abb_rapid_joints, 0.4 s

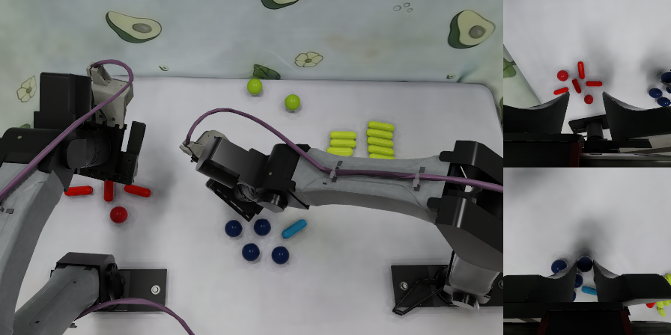R joints 68 110 73 -30 6 14, 162 61 31, 25 32 -91, 79 -62 0, 34. L joints -4 60 44 -50 4 10, 208 288 104, 41 -11 -90, -26 -97 -1, 70. Camera -52 54 819, 33 -1 -94, -1 -100 0
T_ROB_R: MoveAbsJ [68.0,109.6,72.8,-30.0,6.4,14.5], vmax, fine, tool0;
T_ROB_R: g_MoveTo 33.5;
T_ROB_L: MoveAbsJ [-4.0,59.5,44.2,-49.7,4.3,9.8], vmax, fine, tool0;
T_ROB_L: g_MoveTo 70.4;

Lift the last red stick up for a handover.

T_ROB_R: MoveAbsJ [67.9,107.3,75.0,-32.3,6.1,14.5], vmax, fine, tool0;
T_ROB_R: g_MoveTo 52.0;
T_ROB_L: g_MoveTo 70.9;
